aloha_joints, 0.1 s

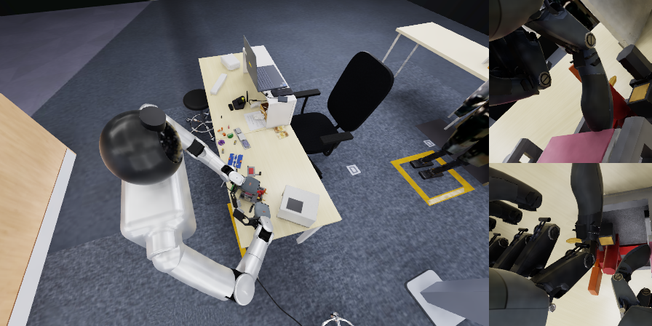R joints -42 -34 67 -82 30 26 -29, 322 -159 71, -31 13 -94, 39 92 0, 33, tips 22 90 50, 6 149 132, -22 87 78, -43 102 82, -63 120 75. L joints -35 -9 -62 -61 -64 -31 18, 368 -25 50, 18 20 -96, -76 65 -1, 40, tips 20 -58 59, 15 -142 139, -18 -101 59, -38 -117 63, -56 -130 67. Camera 177 -462 1081, 19 52 -83, 94 -34 0
[-0.607, -0.156, -1.090, -1.070, -1.124, -0.549, 0.312, 0.39, 0.020, -0.058, 0.059, 0.015, -0.142, 0.139, -0.018, -0.101, 0.059, -0.038, -0.117, 0.063, -0.056, -0.130, 0.067, -0.737, -0.591, 1.177, -1.436, 0.527, 0.450, -0.503, 0.33, 0.022, 0.090, 0.050, 0.006, 0.149, 0.132, -0.022, 0.087, 0.078, -0.043, 0.102, 0.082, -0.063, 0.120, 0.075]

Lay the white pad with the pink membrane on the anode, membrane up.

[-0.606, -0.161, -1.093, -1.053, -1.128, -0.533, 0.308, 0.00, 0.020, -0.058, 0.059, 0.015, -0.142, 0.139, -0.018, -0.101, 0.059, -0.038, -0.117, 0.063, -0.056, -0.130, 0.067, -0.737, -0.591, 1.177, -1.436, 0.527, 0.450, -0.503, 0.39, 0.022, 0.090, 0.050, 0.006, 0.149, 0.132, -0.022, 0.086, 0.078, -0.043, 0.102, 0.082, -0.063, 0.120, 0.075]
